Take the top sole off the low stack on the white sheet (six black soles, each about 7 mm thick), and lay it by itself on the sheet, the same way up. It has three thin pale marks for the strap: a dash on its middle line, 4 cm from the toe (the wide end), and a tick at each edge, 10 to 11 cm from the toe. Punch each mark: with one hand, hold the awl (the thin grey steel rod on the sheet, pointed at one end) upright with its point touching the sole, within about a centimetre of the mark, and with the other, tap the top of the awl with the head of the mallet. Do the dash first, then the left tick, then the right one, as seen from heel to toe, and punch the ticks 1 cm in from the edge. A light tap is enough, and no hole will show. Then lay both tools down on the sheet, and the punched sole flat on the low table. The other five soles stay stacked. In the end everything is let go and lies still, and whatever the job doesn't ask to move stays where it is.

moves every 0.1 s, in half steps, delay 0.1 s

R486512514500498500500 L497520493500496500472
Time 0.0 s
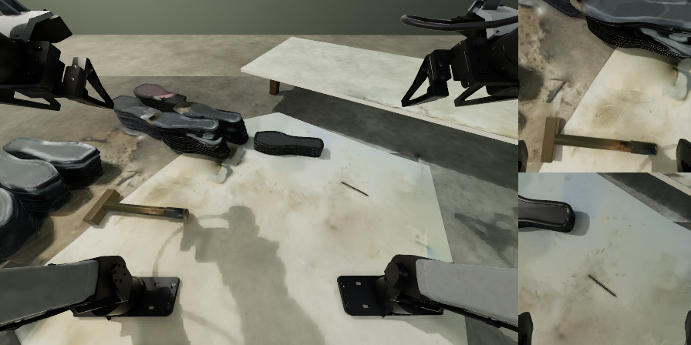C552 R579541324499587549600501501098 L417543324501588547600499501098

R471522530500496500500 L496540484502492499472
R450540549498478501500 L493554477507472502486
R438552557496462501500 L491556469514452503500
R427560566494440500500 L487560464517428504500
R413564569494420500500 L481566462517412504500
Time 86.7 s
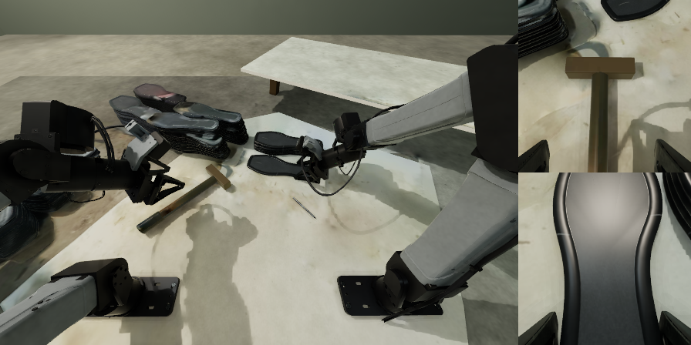C552 R532613340431570518527501596063 L448584313549572549571499430070

R499500498500500500460 L501496502
R501500497500500500460 L501496502
R501500497500500500460 L501496502
L501496502
L501496502
R499480492 L499496503
R498462484 L499496503
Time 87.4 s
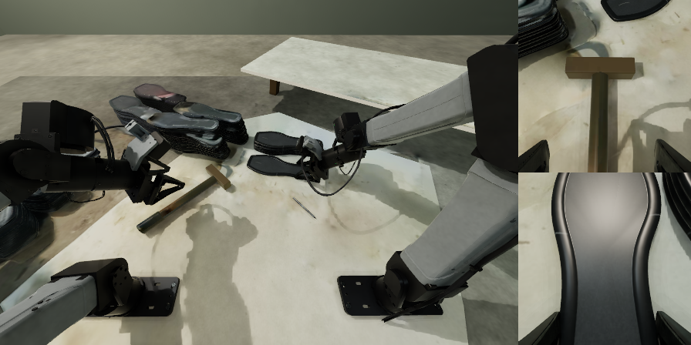C552 R532613340431570518527501596060 L448584313549572549571499430070

R493432492506500500490 L501496504
R485406506516498503490 L501496502
R484404508516498503490 L499496503
R484408508514498503490 L501496502
R488432509510500505490 L501496502
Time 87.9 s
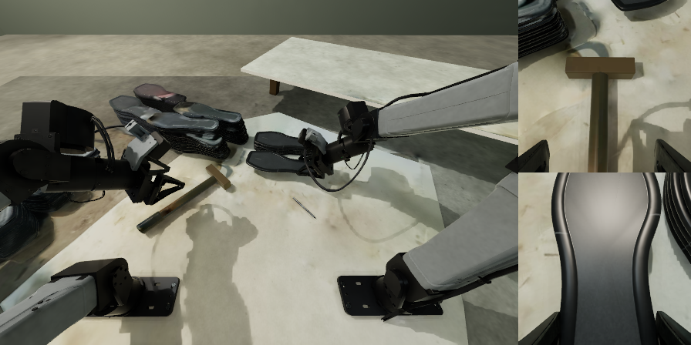C552 R532603337432571518526501596060 L448584313549572549571499430070

R489452511510500505490 L501496502
R494486502501502504490 L501496502
R497512493494502502490 L499496503
R497510493 L499496503
R497510493 L501496502
R497510493 L501496502
R497510493 L501496502
R497510493 L501496502
R497508493 L499496503
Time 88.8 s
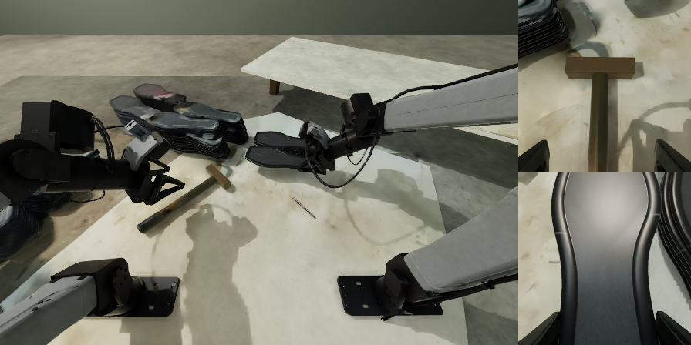C552 R532599338432571519526499596060 L448584313549572549571499430070

R498508494 L499496503
R497504497 L501496502
R497504497 L501496502
R497502497 L501496502
R497502497 L499496503
R497502497 L501496502
R497502497 L501496502
R497502497 L499496503
R497502497 L501496502
R497500497 L501496502
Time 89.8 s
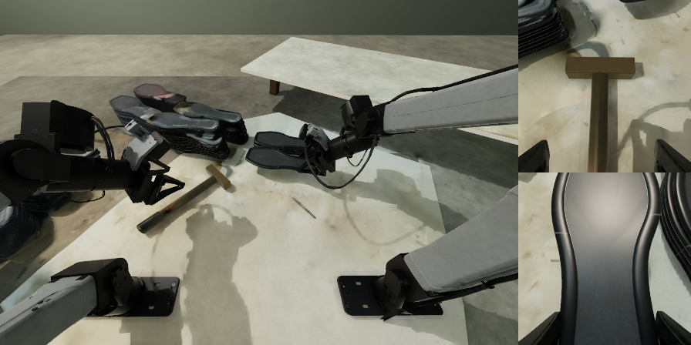C552 R532600337432571519527501596060 L448584313549572549571499430070

R497500497 L499496503
L501496502
R496498500 L501496502
R496498500 L499496503
R502456510508498505490 L499496503
R508412521514496508490 L501496502
R530396534514496508490 L501496502
R551384556519496506490 L501496502
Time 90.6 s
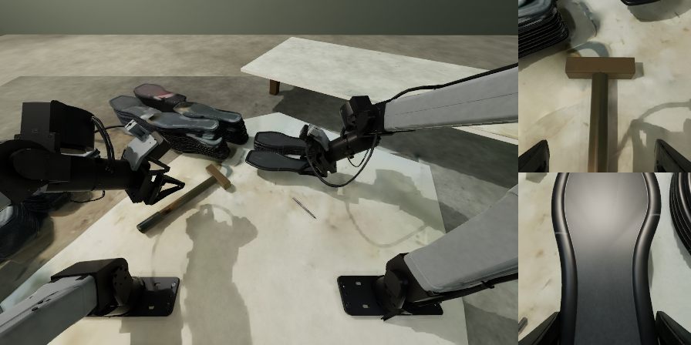C552 R532600335432571515527507596060 L448584313549572549571499430070

R579380562523496504490 L501496502
R594384563522494502490 L501496502
R604390568522496500490 L499496503
R606396567523496500490 L499496503
R602396562528514496490 L501496502
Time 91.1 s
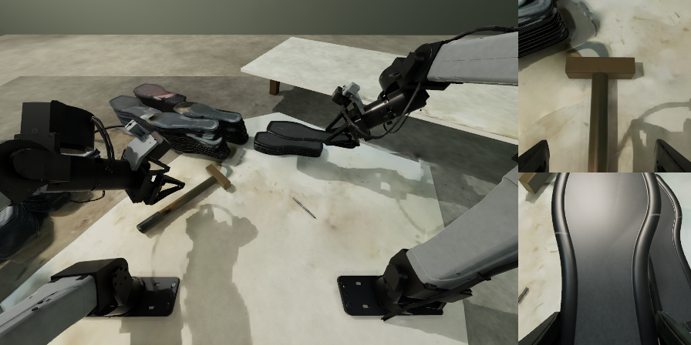C552 R550577345430570517531508595060 L448584313549572549571499430070

R598396557529534491490 L501496502
R595396548519556493490 L501496502
R598388544512574498490 L501496502
R601398537504588500490 L501496502
R603418530497594503490 L501496502
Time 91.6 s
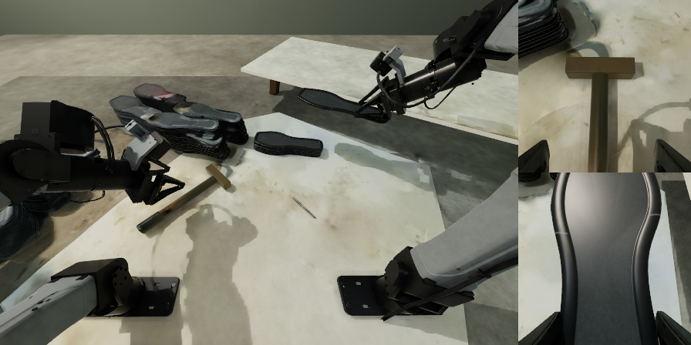C552 R570563358442568544557496582060 L448584313549572549571499430070

R606438526494598507490 L499496503
R611454527493600509490 L499496503
R620468536493604509490 L501496502
R627474542495606508490 L501496502
R635478541496606506490 L499496503
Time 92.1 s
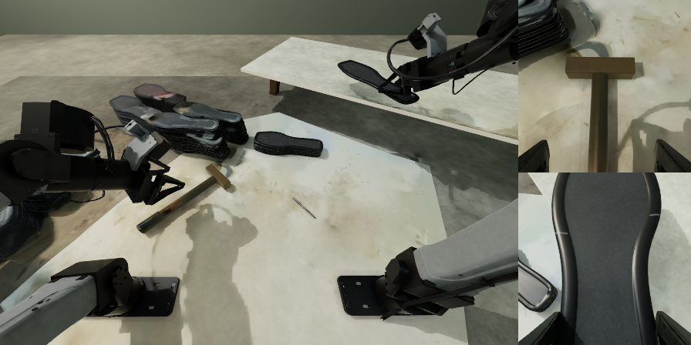C552 R589554368474567570593498537060 L448584313549572549571499430070

R642482543498608505490 L501496502
R651488544499606503490 L501496502
R656488540498602501490 L501496502
R648492536499586498490 L499496503
R640494531502570495490 L499496503
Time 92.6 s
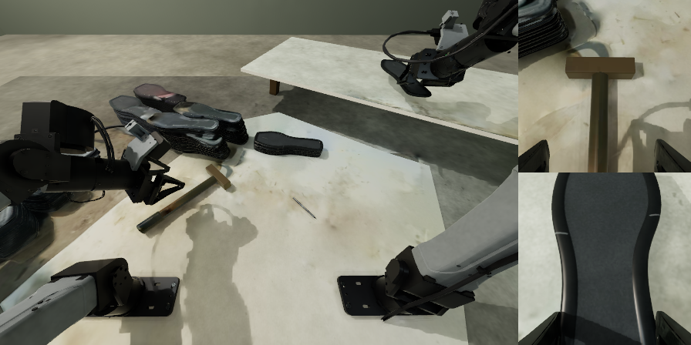C552 R611556378513570570598503480060 L448584313549572549571499430070

R608520521502544495490 L501496502
R583542516502522495490 L501496502
R557540509502512493490 L501496502
R536542499498508494490 L499496503
R521528494496506495490 L501496502
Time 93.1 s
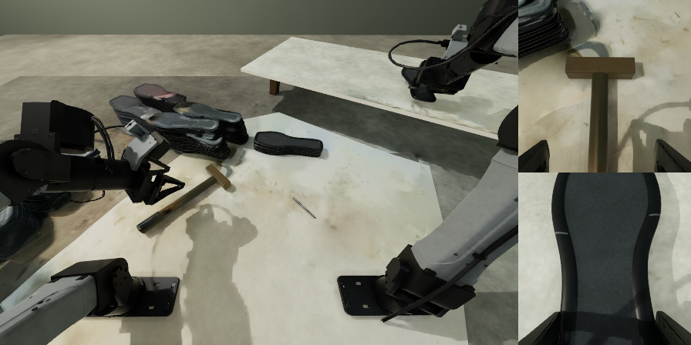C552 R626564384527569567592503460060 L448584313549572549571499430070

R519512493496504495490 L501496502
R519498495498504494490 L499496503
R519494495500504494490 L499496503
R521496492498508494490 L501496502
R522500490495510493490 L501496502
R522500490495510493490 L501496502
R520498490497508493490 L499496503
R520498490497508493490 L499496503
R520500490496508495490 L501496502
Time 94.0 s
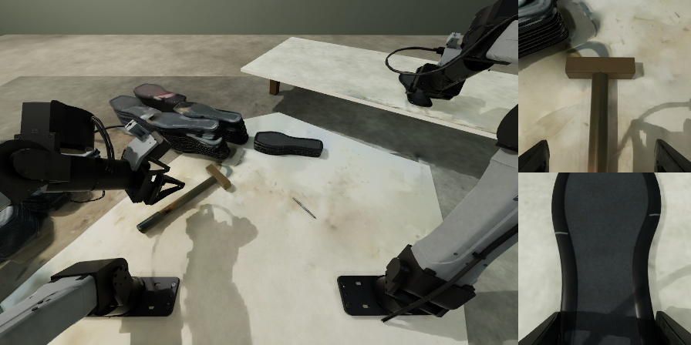C552 R627567384527570566592503460060 L448584313549572549571499430070

R520500490496508495490 L501496502
R520498490498508494490 L501496502
R518498491498508494490 L499496503
R518500491496508495490 L501496502
R520500490498508494490 L501496502
R520500490498508494490 L499496503
R518500491496508495490 L499496503
R520500490496508495490 L501496502
R520498490498508494490 L501496502
R518498491498508494535 L501496502
R518496491496508495535 L499496503
R520496490496508495527 L499496503
R520496490498508494500 L501496502
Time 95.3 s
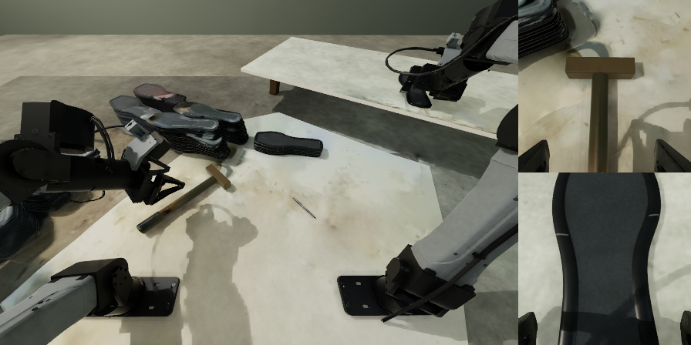C552 R627567384527571566591503460093 L448584313549572549571499430070

R519458493501508491500
R519424493503508490500
R508376471508508488500
R501340457516508485500
R483358421510508488500
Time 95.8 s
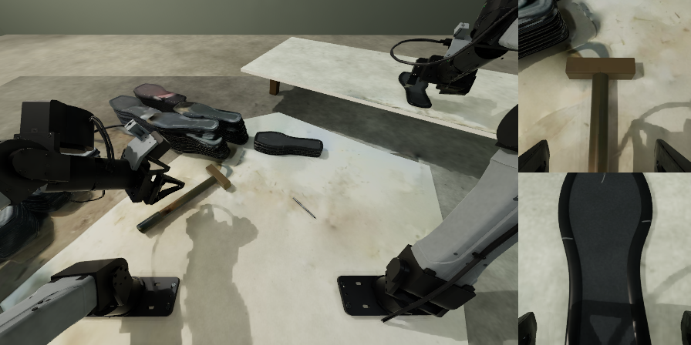C552 R626562381526573564591503459093 L448584313549572550571499430070

R473360399510506488500
R469374390510506488500
R468404392507506491500
R478434412504506492500
R483452427500506494500
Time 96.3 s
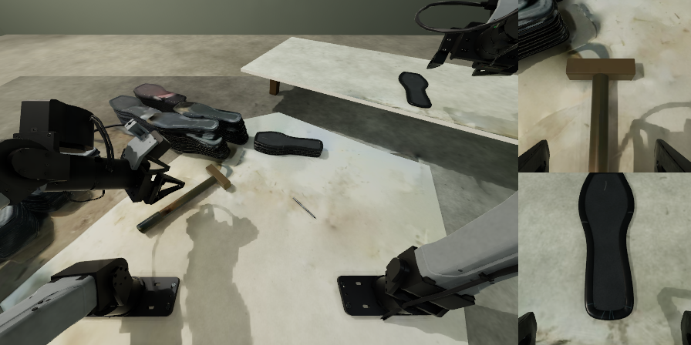C552 R618542364528570566591503459093 L448584313549572550571500430070

R494462451502506493500
R503468467504506492500
R511486483500506494500
R514504492496506495500
R514502492496506495500
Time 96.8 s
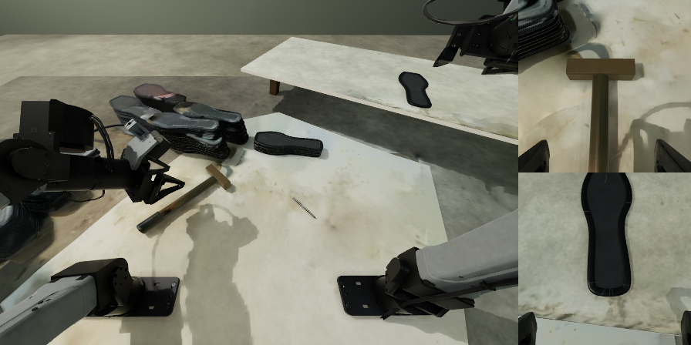C552 R616539359528570566591503459093 L448583313549571550571500430070

R514502492496506495500
R514502492496506495500
R514502492496506495500
R514500492496506495500
R512500493498506494500
R511496494
R509494495
R507494495
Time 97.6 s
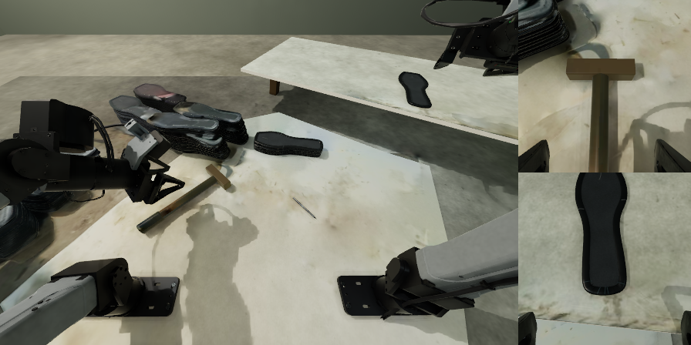C552 R617540359529571564590501457093 L448583313549571550571500430070

R507494495
R507494495
R505496496
R505494496
R507494495
R507494495
R505494496
R505494496
R505494496
R505494496
R505494496
R505494496
R503492497
R503492497
R501492497
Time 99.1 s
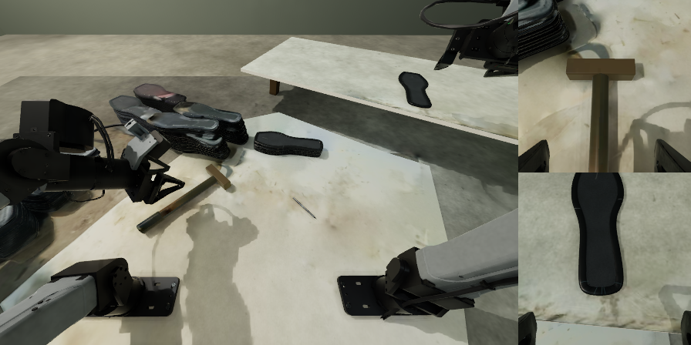C552 R617540358531571563590500456093 L448583313549571550571500430070

R501492497
R501492497
R501492497
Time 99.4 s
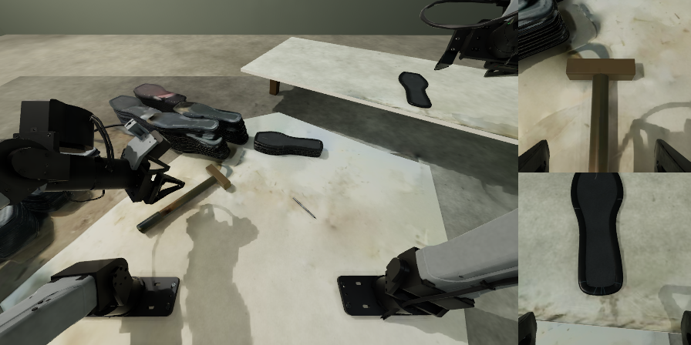C552 R617540358531571563590500456093 L448583313549571550571500430070

done
